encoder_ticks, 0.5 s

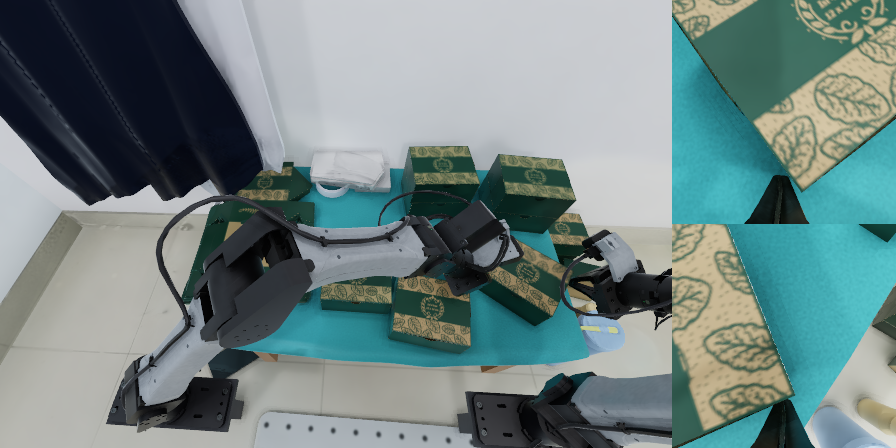R joints -48 86 44 -41 -33 -78, 234 -433 49, 47 30 -83, 52 -85 -1, 0. L joints -64 136 106 -20 6 8, 249 -242 51, 18 -62 -76, -96 -27 0, 0. Camera -22 6 623, 55 5 -83, 5 -100 -3
1503,3030,2543,1585,1669,1164,0,1323,3593,3252,1815,2122,2138,0

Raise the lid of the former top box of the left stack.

1545,3093,2604,1571,1646,1135,0,1263,3578,3243,1805,2075,2080,0
